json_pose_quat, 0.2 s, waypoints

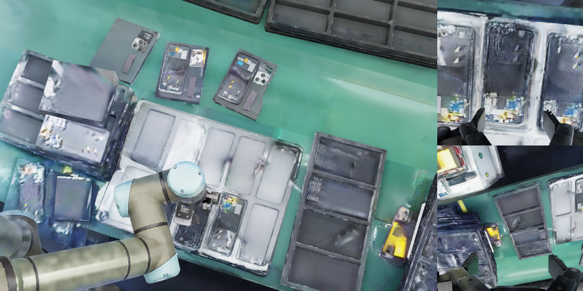R 374 -327 422, 47 0 -88, -2 100 -1, 88. L 440 105 61, 4 2 -100, -38 92 0, 73. Camera 295 -78 1383, 22 15 -96, 58 -82 0
{"right": {"position": [0.374, -0.327, 0.422], "rotation": [0.240, -0.010, 0.971, -0.002], "gripper": 0.088}, "left": {"position": [0.440, 0.105, 0.061], "rotation": [0.021, -0.196, 0.980, 0.007], "gripper": 0.073}}

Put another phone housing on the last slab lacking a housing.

{"left": {"position": [0.405, 0.075, 0.026], "rotation": [0.001, -0.155, 0.988, 0.003], "gripper": 0.074}}
